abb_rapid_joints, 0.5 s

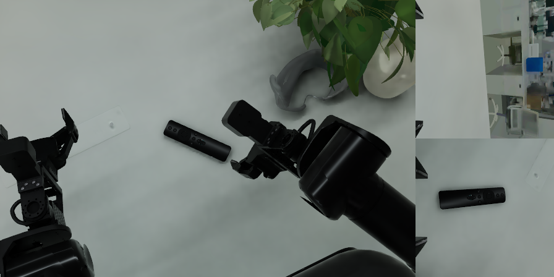R joints 8 -17 25 -121 2 78 15, 353 -118 99, 38 25 -89, 56 -83 1, 71. L joints 4 10 -5 -89 8 13 -4, 557 225 176, 94 -14 -31, -15 -99 0, 107. Camera 194 37 1089, 20 -9 -97, -40 -91 0
T_ROB_R: MoveAbsJ [7.6,-17.2,25.4,-120.5,1.5,78.2,15.0], vmax, fine, tool0;
T_ROB_R: g_MoveTo 70.5;
T_ROB_L: MoveAbsJ [3.9,10.3,-4.6,-88.6,8.4,12.6,-4.3], vmax, fine, tool0;
T_ROB_L: g_MoveTo 107.4;

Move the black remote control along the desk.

T_ROB_R: MoveAbsJ [-14.8,-9.9,38.4,-94.7,-3.2,80.1,15.4], vmax, fine, tool0;
T_ROB_R: g_MoveTo 69.6;
